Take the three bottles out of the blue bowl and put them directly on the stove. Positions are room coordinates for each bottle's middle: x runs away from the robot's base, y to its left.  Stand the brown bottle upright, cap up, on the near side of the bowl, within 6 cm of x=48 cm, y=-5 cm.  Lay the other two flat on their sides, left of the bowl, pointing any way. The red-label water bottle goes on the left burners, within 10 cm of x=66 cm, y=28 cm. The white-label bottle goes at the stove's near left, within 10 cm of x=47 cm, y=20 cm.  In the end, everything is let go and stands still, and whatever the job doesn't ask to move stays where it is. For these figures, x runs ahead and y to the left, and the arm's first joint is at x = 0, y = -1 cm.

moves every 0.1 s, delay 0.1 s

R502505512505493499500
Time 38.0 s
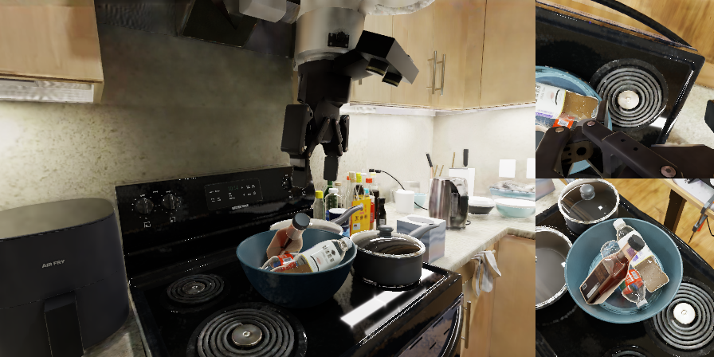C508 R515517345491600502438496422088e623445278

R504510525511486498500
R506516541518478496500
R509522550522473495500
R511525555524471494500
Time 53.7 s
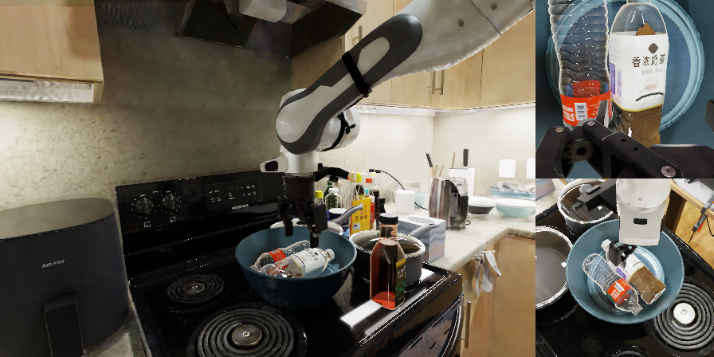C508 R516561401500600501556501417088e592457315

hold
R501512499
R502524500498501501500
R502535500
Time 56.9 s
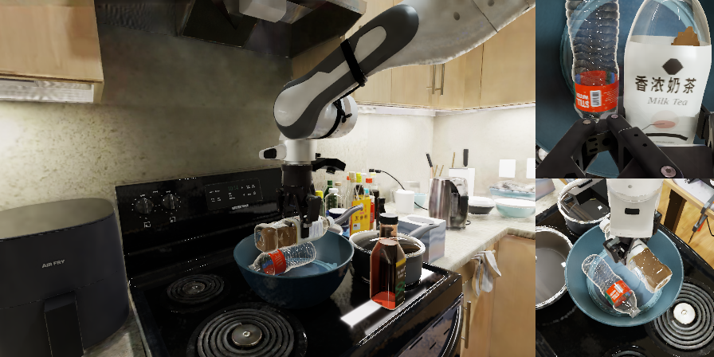C508 R513552403495600499556502417059e592457316

R508490497500500496490
R508495497500501496490
R508495498500501496490
R508494498500501496490
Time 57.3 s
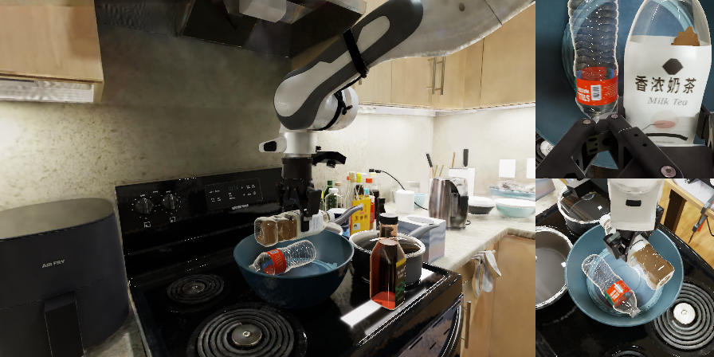C508 R513551403496600499556501417059e593456315

R508494498500501496490
R508494499500501496490
R507494499500501497490
R507494499500501497490
R504494487500501497490
R502494475500501497490
R498494453500501497490
R497494434501501497490
R496493419502502497490
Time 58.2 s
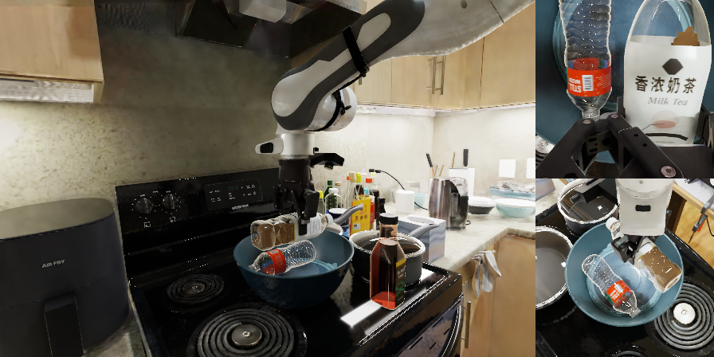C508 R510552395496600496557499418059e594455312

R496493412503502497490
R499494410504502498490
R501497412504502498490
R502502415505502498490
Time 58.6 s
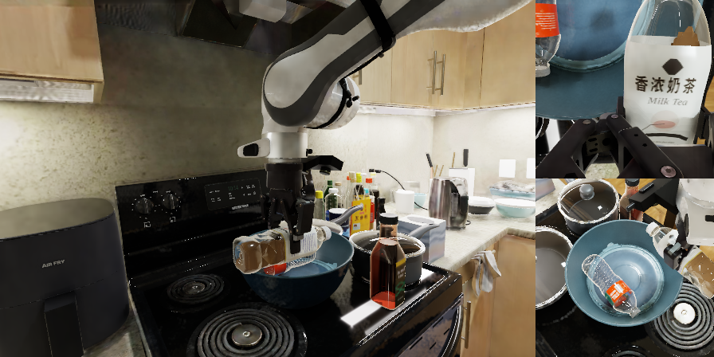C508 R503552368497600495557497418059e598451303

R502506418505503498490
R505526438505503499490
R507543456505503499490
R512560484505503499490
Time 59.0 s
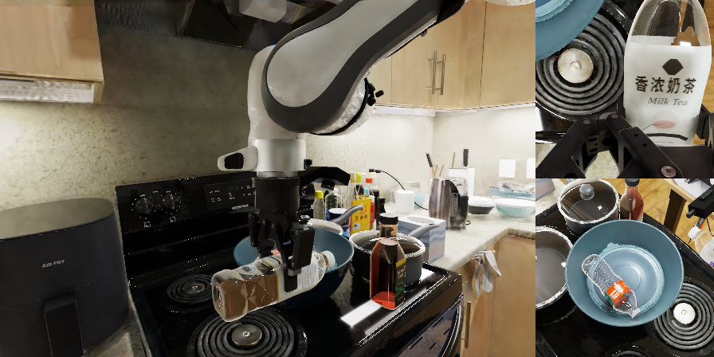C508 R500558345497600495557498418059e600449298

R513569503504502498490
R511567514504502498490
R508562518503502498490
R506548517503501499490
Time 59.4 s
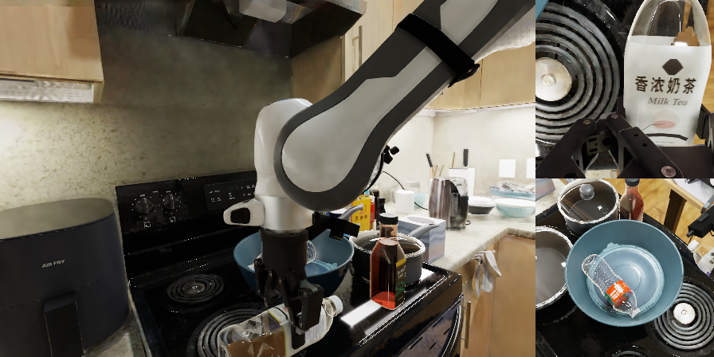C508 R503579345498600496556498417059e595451300

R505535515503501499490
R504523512504500499490
R504517509504499499490
R504508507504499499490
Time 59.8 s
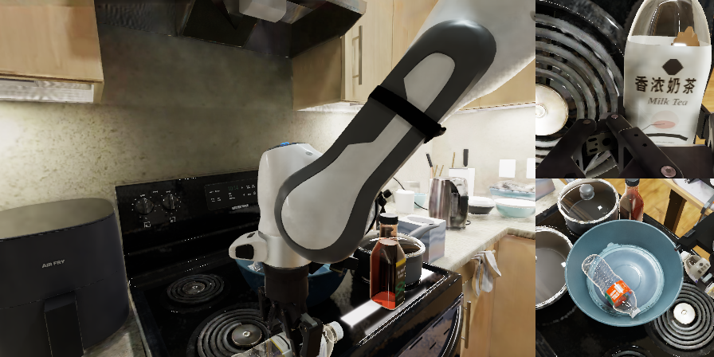C508 R503590347498600496555498416059e589455305

R504505507504499499490
R504505507504499499490
R504505507504499499490
R504505507504499499490
R504505507504499499490
R504505507503499499490
R504505507503499500490
R504505507503499500520
R504504507503499500520
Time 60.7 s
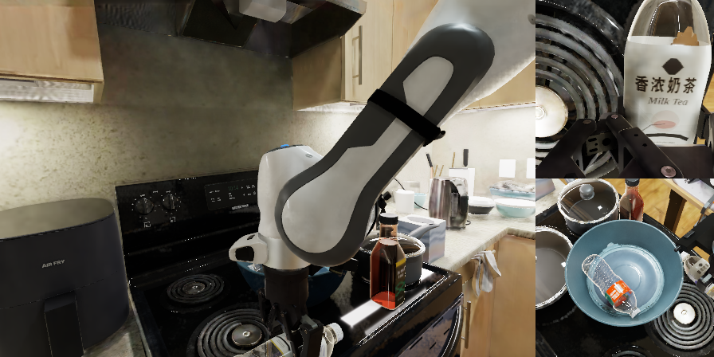C508 R503590347498600496555498416059e589455305

R504504507503499500520
R505503506503499499513
R505489505503499499505
R505475505503499499500
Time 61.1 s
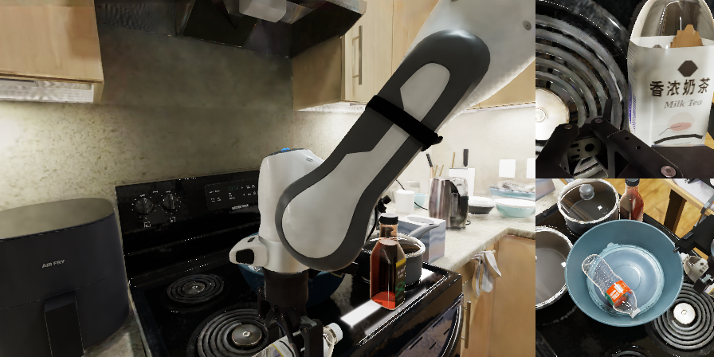C508 R503591348497600496555498416079e589455305

R506451505503499499500
R507430504503499498500
R509414509503499497508
R510407514503500496508
